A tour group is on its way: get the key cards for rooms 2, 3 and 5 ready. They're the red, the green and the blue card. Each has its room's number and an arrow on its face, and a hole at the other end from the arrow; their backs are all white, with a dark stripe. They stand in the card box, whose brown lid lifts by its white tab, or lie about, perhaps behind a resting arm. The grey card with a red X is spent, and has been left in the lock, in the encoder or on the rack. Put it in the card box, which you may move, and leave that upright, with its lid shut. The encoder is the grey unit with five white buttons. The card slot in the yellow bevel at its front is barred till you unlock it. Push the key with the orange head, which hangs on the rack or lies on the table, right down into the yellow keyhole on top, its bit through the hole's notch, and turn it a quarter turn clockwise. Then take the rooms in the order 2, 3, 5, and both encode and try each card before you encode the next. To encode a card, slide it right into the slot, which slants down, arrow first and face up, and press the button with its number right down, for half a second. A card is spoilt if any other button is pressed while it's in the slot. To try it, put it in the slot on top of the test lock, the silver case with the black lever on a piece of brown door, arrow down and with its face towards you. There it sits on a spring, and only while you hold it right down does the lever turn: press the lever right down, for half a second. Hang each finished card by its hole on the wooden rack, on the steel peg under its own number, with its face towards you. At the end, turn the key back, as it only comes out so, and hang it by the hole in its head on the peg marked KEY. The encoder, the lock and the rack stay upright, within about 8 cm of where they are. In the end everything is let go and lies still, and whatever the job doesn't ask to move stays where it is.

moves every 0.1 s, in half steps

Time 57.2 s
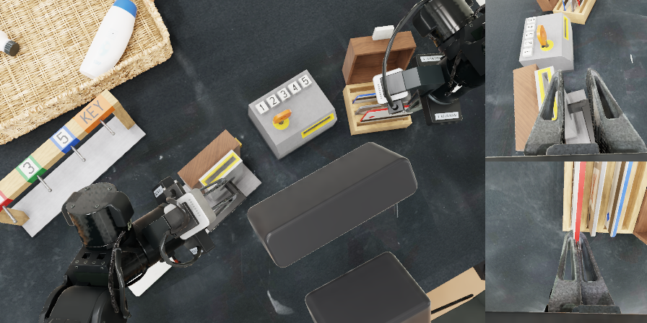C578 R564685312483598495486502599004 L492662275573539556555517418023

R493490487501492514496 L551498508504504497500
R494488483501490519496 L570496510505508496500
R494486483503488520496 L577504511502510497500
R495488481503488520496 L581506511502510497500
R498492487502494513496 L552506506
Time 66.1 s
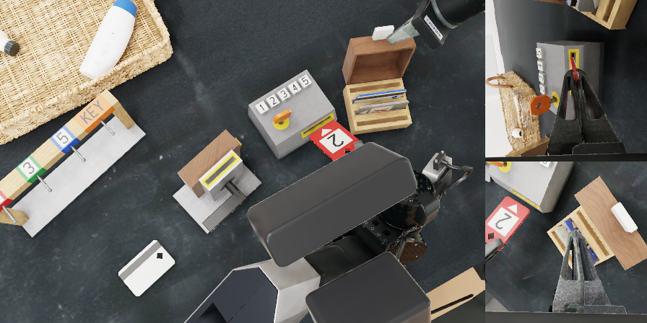C578 R552665333445583492548539579000 L541681296488553584531582452004

R500500504
hold
hold
hold
L495502504501502498497
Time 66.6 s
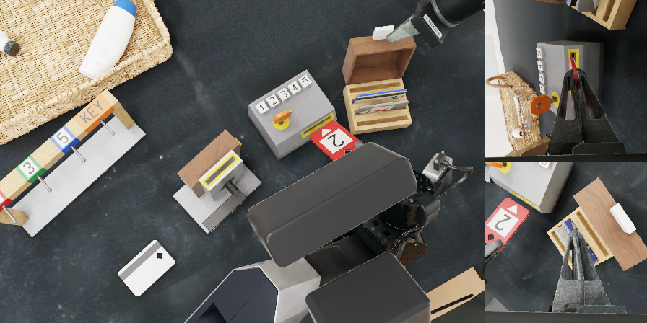C578 R551665333446583492548539578000 L542681296488553584530582452004

L490504510
L487508511
L488510514
L490510513
L491510511
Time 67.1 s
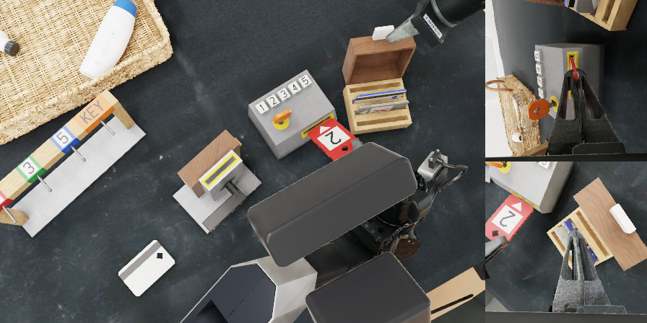C578 R551665333446584492548539578000 L541683297489553584530582452004

L490510510
L491510511
L491510511
L488510514
L490506510
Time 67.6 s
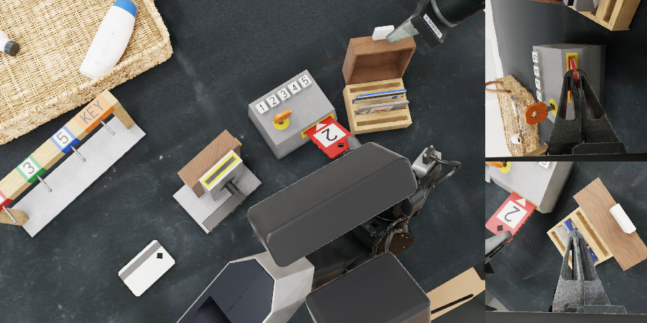C578 R551665333446584492548539578000 L539685299489553584530582451004

L494502506
L495500504
L495500504
L495502504
L495500504
L496500503
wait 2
R476508494499502497500 L493506508
